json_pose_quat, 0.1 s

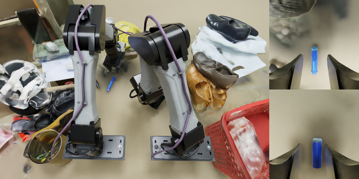R 260 -92 29, 48 -44 -76, -67 -74 0, 38. L 431 133 57, 16 -5 -99, -31 -95 0, 41. Camera -85 3 743, 49 2 -87, 1 -100 -1
{"right": {"position": [0.260, -0.092, 0.029], "rotation": [0.126, 0.874, -0.338, 0.325], "gripper": 0.038}, "left": {"position": [0.431, 0.133, 0.057], "rotation": [0.014, 0.984, -0.155, 0.085], "gripper": 0.041}}

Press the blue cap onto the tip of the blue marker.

{"right": {"position": [0.258, -0.096, 0.034], "rotation": [0.088, 0.907, -0.343, 0.227]}, "left": {"position": [0.422, 0.137, 0.046], "rotation": [0.013, 0.985, -0.154, 0.082], "gripper": 0.042}}
